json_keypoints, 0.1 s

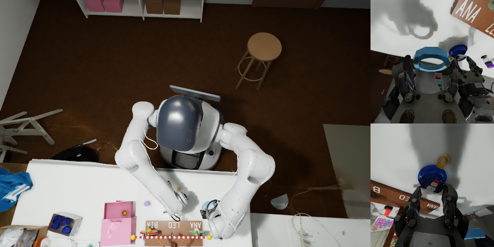R 377 52 53, -3 2 -100, -77 63 4, 55. L 374 223 133, -17 -14 -97, 59 -81 2, 86. Camera 328 77 1340, -31 -8 -95, -25 97 0
{"right": {"points": [380.6, 48.9, 173.2, 405.9, 28.1, 51.9, 348.1, 75.4, 54.8]}, "left": {"points": [394.6, 240.7, 250.0, 404.8, 180.3, 134.0, 342.5, 266.4, 132.3]}}

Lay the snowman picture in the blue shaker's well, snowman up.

{"right": {"points": [380.8, 51.7, 167.5, 390.7, 44.3, 46.9, 363.7, 65.2, 48.3]}, "left": {"points": [394.6, 240.8, 249.9, 393.1, 196.6, 133.4, 354.0, 250.5, 132.5]}}
